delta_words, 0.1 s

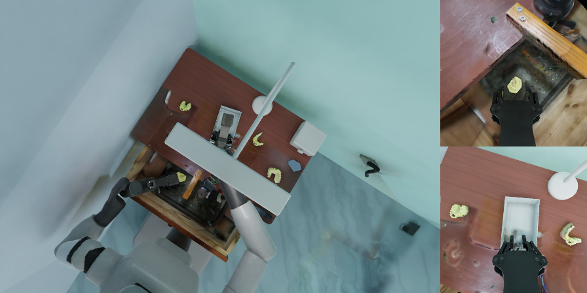R 14 1158 126, 10 87 47, 98 0 -21, 23. L -209 1282 -77, 56 82 12, 21 1 -98, 62. Camera 1199, 0 100 6, 100 0 0

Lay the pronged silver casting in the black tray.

R right 1 up 36 near 11 ccw 2 tipleft 1 close 23 L right 0 close 1
